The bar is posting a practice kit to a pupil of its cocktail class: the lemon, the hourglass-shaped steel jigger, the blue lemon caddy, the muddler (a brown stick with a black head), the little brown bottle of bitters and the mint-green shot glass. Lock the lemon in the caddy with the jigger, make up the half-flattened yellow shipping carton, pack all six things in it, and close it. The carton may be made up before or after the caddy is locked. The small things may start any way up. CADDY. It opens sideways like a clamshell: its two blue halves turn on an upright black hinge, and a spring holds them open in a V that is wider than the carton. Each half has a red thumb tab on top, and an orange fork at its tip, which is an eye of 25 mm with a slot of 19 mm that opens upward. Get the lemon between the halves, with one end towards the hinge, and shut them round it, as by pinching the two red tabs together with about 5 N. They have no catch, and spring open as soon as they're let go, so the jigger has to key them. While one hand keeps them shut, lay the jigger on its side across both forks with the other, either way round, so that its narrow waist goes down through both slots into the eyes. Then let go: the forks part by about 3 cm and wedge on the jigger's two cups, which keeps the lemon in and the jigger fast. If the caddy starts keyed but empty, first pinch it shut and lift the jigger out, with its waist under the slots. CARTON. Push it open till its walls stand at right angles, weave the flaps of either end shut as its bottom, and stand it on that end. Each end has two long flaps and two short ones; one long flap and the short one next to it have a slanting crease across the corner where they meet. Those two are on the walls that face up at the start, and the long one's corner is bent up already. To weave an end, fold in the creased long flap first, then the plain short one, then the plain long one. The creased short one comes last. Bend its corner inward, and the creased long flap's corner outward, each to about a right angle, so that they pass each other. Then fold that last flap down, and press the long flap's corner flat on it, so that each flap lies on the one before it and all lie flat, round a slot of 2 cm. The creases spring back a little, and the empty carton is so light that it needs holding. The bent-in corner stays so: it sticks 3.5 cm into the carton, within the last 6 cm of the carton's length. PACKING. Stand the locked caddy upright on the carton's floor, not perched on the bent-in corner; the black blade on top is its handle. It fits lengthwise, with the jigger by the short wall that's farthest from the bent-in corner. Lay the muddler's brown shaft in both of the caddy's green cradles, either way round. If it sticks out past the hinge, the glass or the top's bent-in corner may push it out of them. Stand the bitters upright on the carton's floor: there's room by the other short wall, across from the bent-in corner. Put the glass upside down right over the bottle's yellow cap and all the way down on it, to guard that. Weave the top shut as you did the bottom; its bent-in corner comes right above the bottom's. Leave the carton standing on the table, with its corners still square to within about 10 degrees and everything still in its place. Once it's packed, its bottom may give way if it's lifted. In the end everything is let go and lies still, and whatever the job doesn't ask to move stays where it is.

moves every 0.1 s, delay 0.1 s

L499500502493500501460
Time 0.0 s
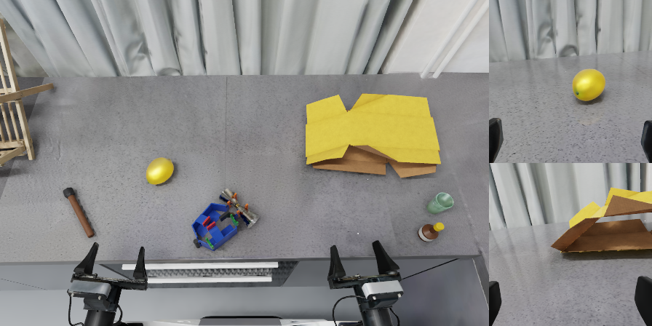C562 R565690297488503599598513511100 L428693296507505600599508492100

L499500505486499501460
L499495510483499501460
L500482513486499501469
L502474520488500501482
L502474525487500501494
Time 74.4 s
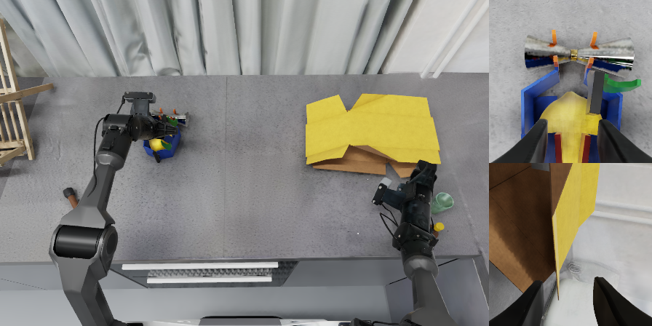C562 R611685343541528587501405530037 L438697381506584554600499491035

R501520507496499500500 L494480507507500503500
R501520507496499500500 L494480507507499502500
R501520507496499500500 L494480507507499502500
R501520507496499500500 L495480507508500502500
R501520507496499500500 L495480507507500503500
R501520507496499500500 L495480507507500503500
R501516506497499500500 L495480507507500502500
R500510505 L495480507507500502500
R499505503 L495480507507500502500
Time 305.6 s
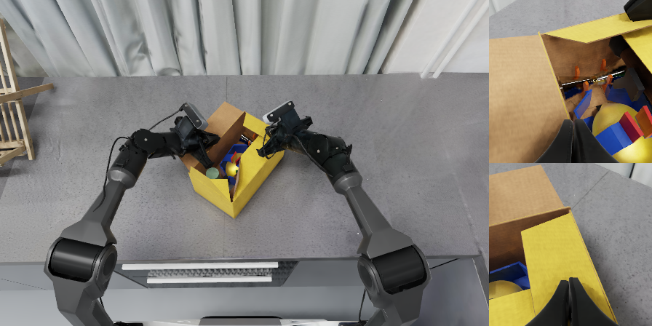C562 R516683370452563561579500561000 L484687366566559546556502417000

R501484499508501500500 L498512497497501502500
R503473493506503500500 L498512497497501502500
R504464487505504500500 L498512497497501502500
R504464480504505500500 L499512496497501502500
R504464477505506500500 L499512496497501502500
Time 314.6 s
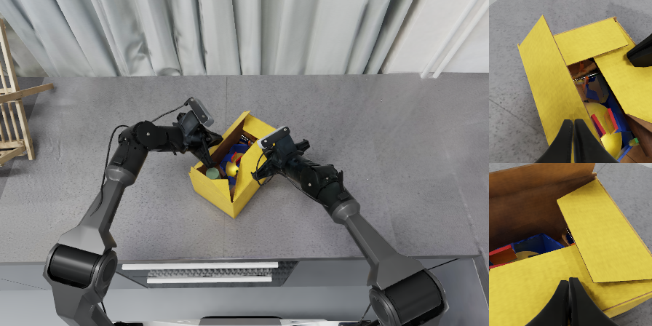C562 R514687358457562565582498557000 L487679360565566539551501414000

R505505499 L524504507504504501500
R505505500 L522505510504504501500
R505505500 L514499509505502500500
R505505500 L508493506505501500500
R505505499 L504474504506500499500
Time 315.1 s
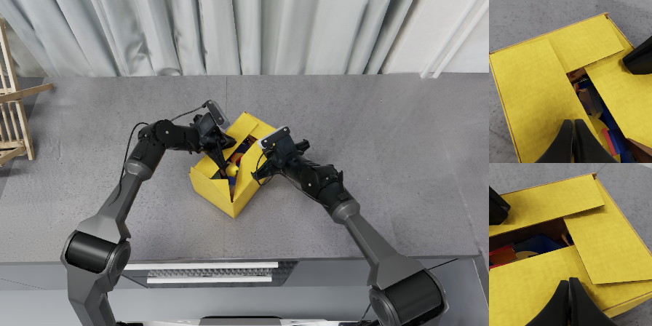C562 R514687358457562565582498557000 L495685362566568533546500411000

R505505500 L503458503506500499500
R505505500 L502435501510499496500
R505505499 L501416500514498493500
R505505500 L494407493517496490500
R505505500 L486402485519493489500
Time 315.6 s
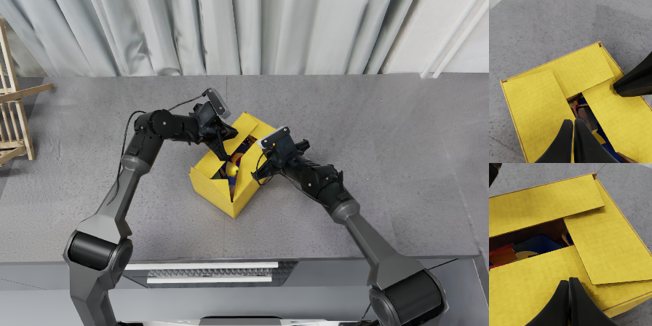C562 R514687358457562565582498557000 L496672362567565535545502411000

R505505500 L472426472512488492500
R505505499 L462451462504485495500
R505505500 L455475457498481498500
R505505500 L452488457497480499500
R505505500 L453497461499480499500
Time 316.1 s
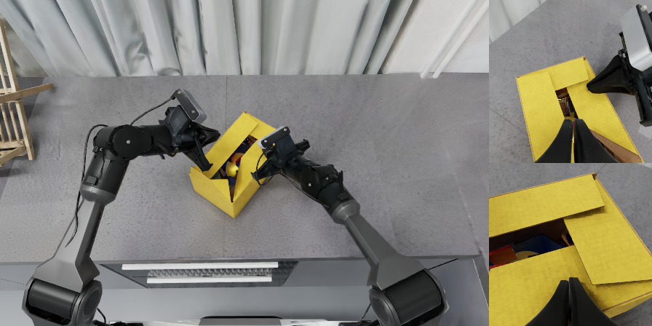C562 R514687358457562565582498557000 L483655343563563546558501419000

R505505499 L456503465502481499500
R505505500 L467513478504485499500
R505505500 L476522489504488499500
R505505500 L485528501505492500500
R505505500 L490530507505494500500
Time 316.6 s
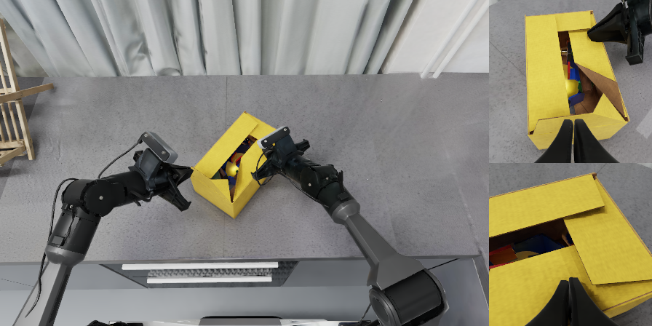C562 R514687358457562565582498557000 L471665328555566552570497429000

R505505500 L494527510506496500500
R505505500 L496524511506497500500
R505505500 L497511512506497500500
R505505500 L497500512506497500500
R505505499 L498493512506497499500
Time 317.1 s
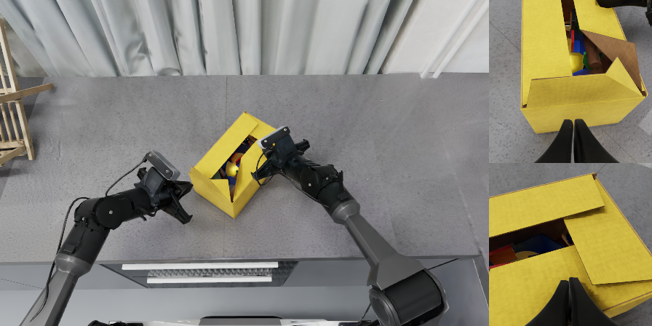C562 R514687358457562565582498557000 L470676327554566552571498430000

R505505500 L498492511506497499500
R505505500 L498492511505497499500
R505505499 L498492511505497500500
R505505500 L498493511505497500500
R505505500 L498493511505497500500
R505505500 L498492511505497500500
R505505500 L498492511505497500500
R505505500 L498492511505498500500
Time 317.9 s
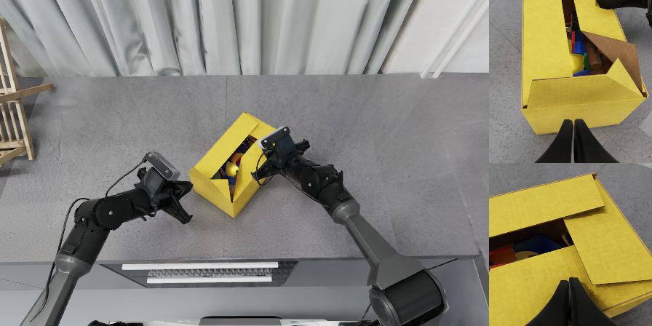C562 R514687358457562565582498557000 L470676327554566552571498430000

R505505500 L498492511506498500500
R505505500 L498493511505498500500
R505505499 L498493511505497500500
R505505500 L498492511505497500500
R505505500 L498492511505497500500
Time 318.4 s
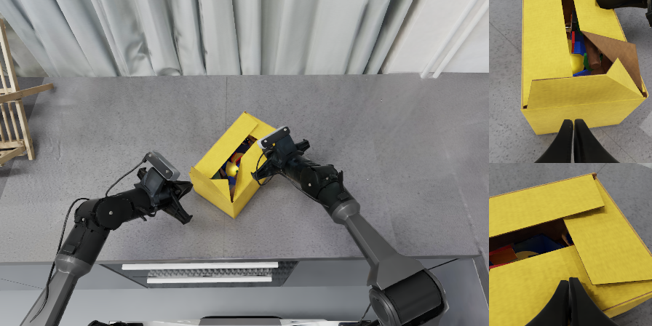C562 R514687358457562565582498557000 L470676327554566552571498430000

R505505499 L498493511505497500500
R505505500 L498492511505497500500
R505505500 L498492511505498500500
R505505499 L498492511505498500500
R505505500 L498493511505497500500
R505505500 L498493511505497500500
R505505500 L498492511505497500500
R505505499 L498492511505498500500
R505505499 L498493511505498500500
R505505500 L501495519508497500500
R505505500 L504496527511496501500
R505505499 L509496531510497500500
R505505500 L513496532507497500500
R505505500 L514494532506498500500
R505505500 L515488533507497499500
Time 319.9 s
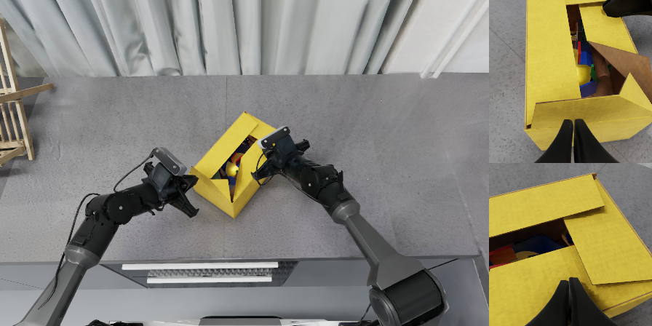C562 R514687358457562565582498557000 L473677332554564555571501430000

R505505500 L513490534508497500500
R505505500 L513493533508497500500
R505505500 L511498532508497500500
R505505500 L510501530508497500500
R505505499 L507505527508497500500
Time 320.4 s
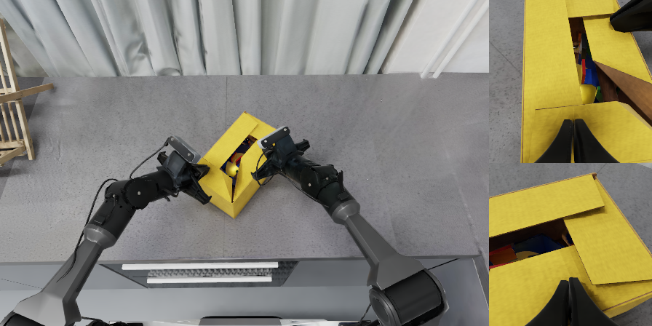C562 R514687358457562565582498557000 L479680340553564555571501430000

R505505500 L506508524508498500500
R505505500 L503503519507498500500
R505505500 L500500514506498501500
R505505500 L489490502505497501500
R505505500 L479481493504496501500
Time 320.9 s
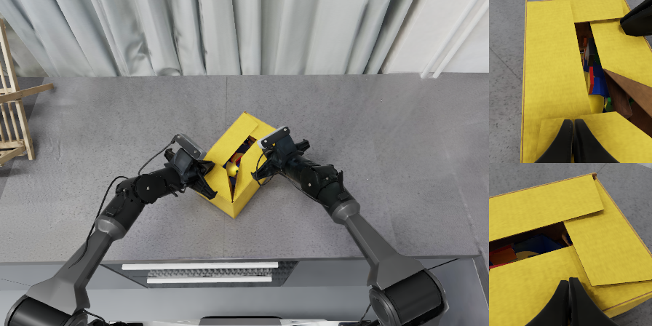C562 R514687358457562565582498556000 L481684345554562557572502430000

R505491499500500498500 L457478486502490502540
R505477498 L441475484501484503540
R501460488499497498500 L426478483501477503540
R497443481501494499500 L418482482500472504540
R490443468503488500500 L414485482500469504534
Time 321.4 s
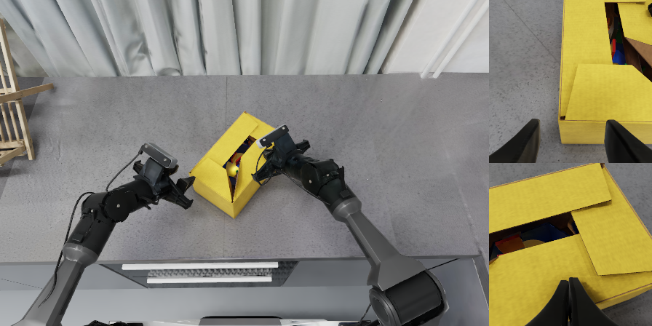C562 R514686354458569558581500559000 L462678335543566562582500443054

R484448457505484501500 L414485483501467504518
R481468455506482502500 L421487485501468504505
R481484458506483503500 L429488486501470504500
R484495465505485503500 L439490488501473504500
R487499471505488503500 L445491490501475504500
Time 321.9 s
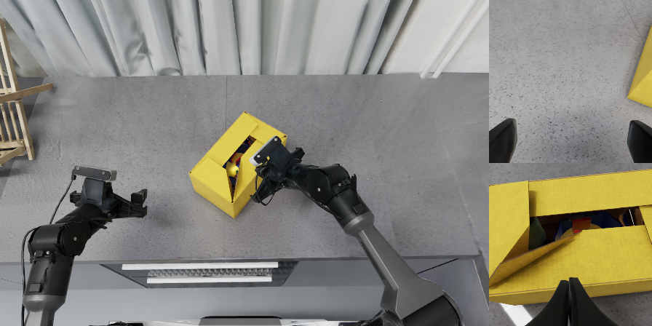C562 R508678337447572544565501576000 L432674323513570570598500482079

R491492484506493503500 L453492493501479504500
R495486495506497504500 L458492495502481504500
R497481503507501505500 L470493501503487504500
R498481504507502505500 L479493506503493504500
R499481505507502504500 L486494510503497505500
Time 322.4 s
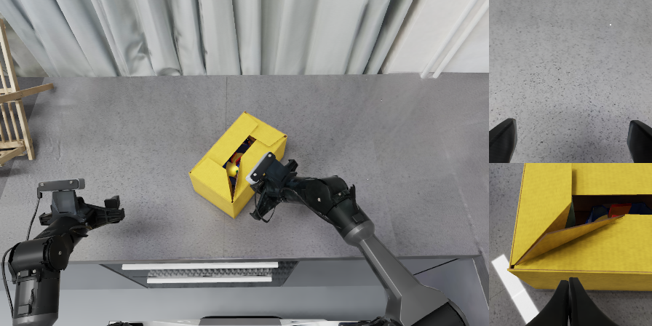C562 R506682330443573538557502582000 L419673317496572569600499507079

R499481505506502504500 L488494511503498505500
R499481505506502504500 L490493512504498505500
R499481505506502504500 L490493512504498505500
R499481505506502504500 L490493512504499505500
R499481505506502504500 L490493512504499506500
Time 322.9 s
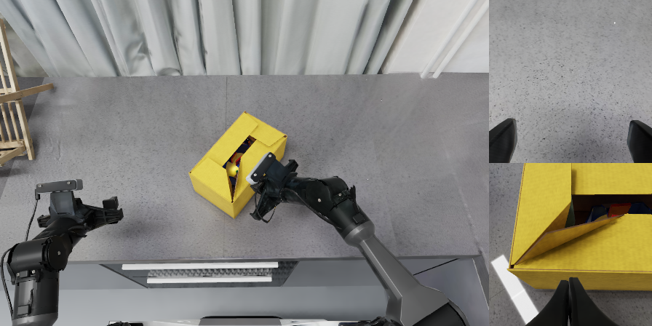C562 R506682330443573538557502582000 L418673316496573568600498509079

R499481505506502504500 L490493512504499506500
R499483505506502504500 L490493512504499505500
R498487504504501503500 L490493512504499505500
R499493502502501502500 L490493512504499505500
R499496502 L490493512504499505500
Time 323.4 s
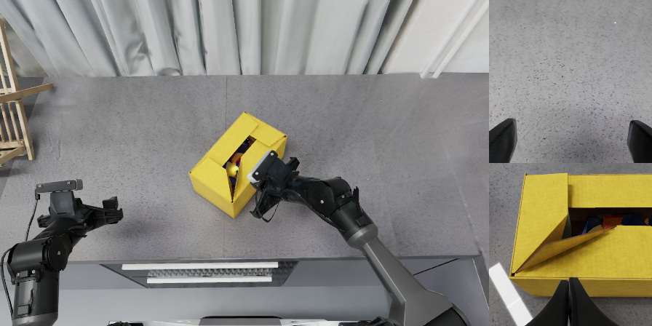C562 R506678331442570542558500582000 L418673316495573568600498508079

R499497501 L490493512504499505500
R499496501 L490493512505499505500
R499496501 L490493513505499505500
R499497501 L490493513504499505500
R499497502 L491493513504499505500
R499496502 L490493513505499505500
R499496502 L490493513505499505500
R499497501 L490493513504499505500
R499497501 L490493513504499505500
R499497501 L490493513504499505500
R499497501 L490493513505499505500
R499497501 L490493513505499505500
R499497501 L491493512504499505500
R500497501 L491494510503499505500
R500498501 L491495510503499504500
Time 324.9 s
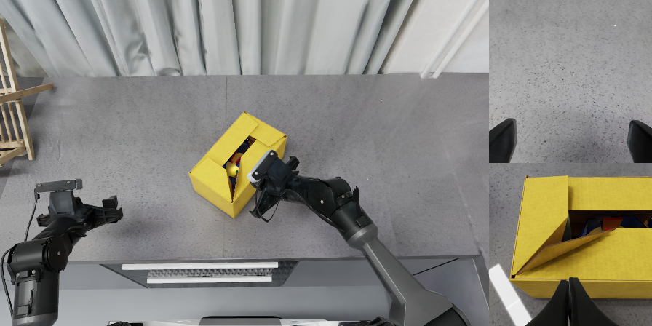C562 R506678331441569542558500582000 L418673316495572569600499508079

L492495510503499504500
L492495510503499504500
L493495510503499504500
R497506501499499500500 L492495510503499504500
R494512501 L492495510503499504500
R491514502 L493495510503499504500
R489517504 L493495510503499503500
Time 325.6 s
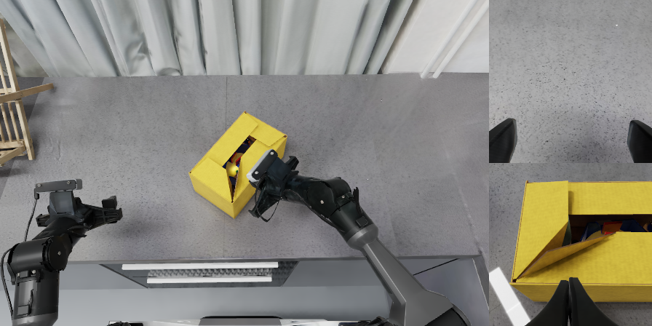C562 R505677331440568543558500581000 L418673316494572569600500508079

R486514505 L493495510503499503500
R484510505 L493495510503499504500
R483503505 L493495510503499503500
R484500506 L493495511503499503500
R484501506501500498500 L493495510503499504500
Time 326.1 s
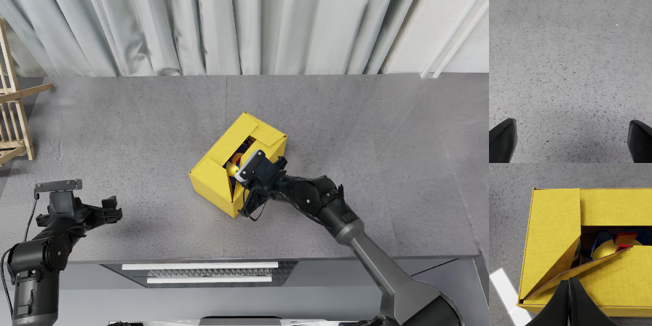C562 R498679332440568541557501582000 L418673316494572569600500508079

R484504506 L493494510503499503500
R485507506 L493494510503499503500
R485509506 L493495510503499503500
R486511506 L493495510503499503500
R488513506502500499500 L493494510503499503500
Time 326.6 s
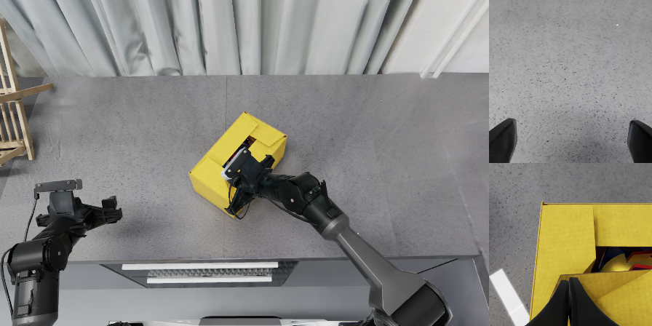C562 R491680333440569541557500582000 L418673316494572569600500508079

R493516506 L493494510503499503500
R496520505 L493495510503499503500
R499524503 L494495511503499503500
R500526501 L494495510503499503500
R501524500499499497500 L493495510503499503500
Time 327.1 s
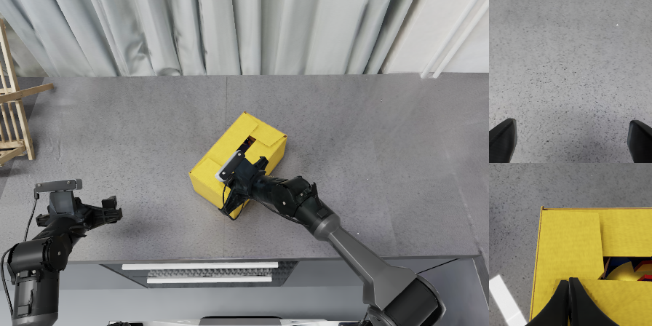C562 R488684334439566544558500582000 L418673316494572569600500508079

R502521500498499496500 L493494510503499503500
R502518499498499496500 L493494510503499503500
R503516499498499496500 L493494510503499503500
R503516499498499496500 L493495510503499503500
R503515499498499496500 L493495510503499503500
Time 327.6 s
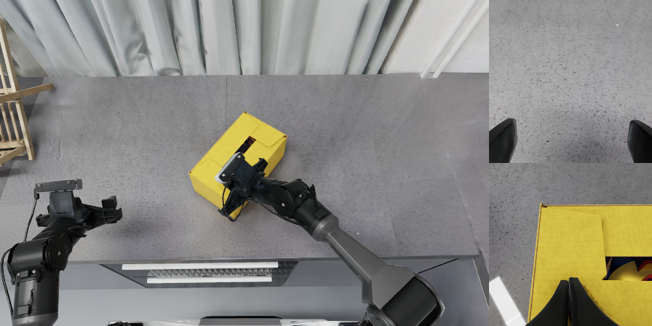C562 R488685334439566544558500582000 L418673316494572569600500508079

R504500499498499496500 L494495510503499503500
R504485498498499497500 L494494510503499503500
R518472497498504496500 L493494510503499503500
R532461496499509496500 L493494510503499503500
R555465494499516496540 L493495510503499503500
R572472493500521496540 L493494510503499503500
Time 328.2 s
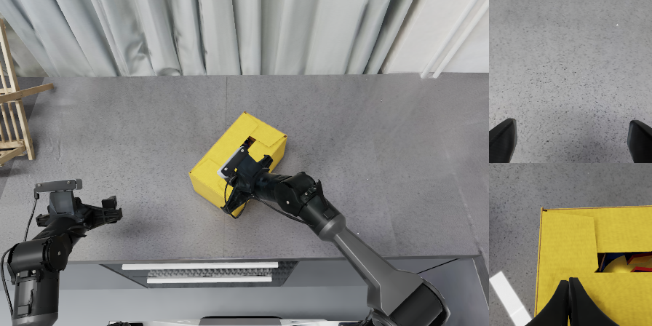C562 R493677333443569544562501579006 L418673316494572569600500508079

R581486491499525496540 L493495510503499503500
R585498491498526495540 L493495510503499503500
R587506491497527495534 L494494510503499503500
R587509491498527495517 L494494510503499503500
R587510490498528495500 L493494510503499503500
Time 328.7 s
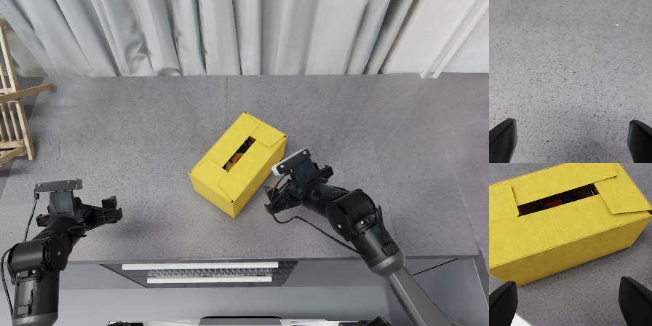C562 R525669328462571559585502553077 L418673316494572569600500508079

R588511490498529495500 L493494510503499503500
R585513491498529495500 L493495510503499503500
R582514491497528495500 L493495510503499503500
R570515492497524496500 L493494510503499503500
R560514492497520496500 L493495510503499503500
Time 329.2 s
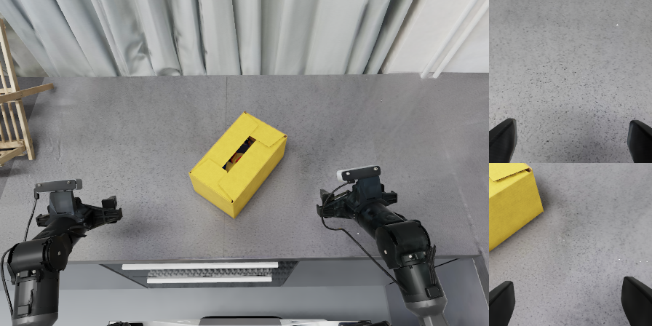C562 R557670322488571569599501516079 L418673316494572569600500508079

R547513494497515497500 L494495510503499503500
R540513495497512497500 L494494511503499503500
R533513496496510497500 L493494510503499503500
R529512497496509497500 L493494510503499503500
R520511499496506497500 L493495510503499503500
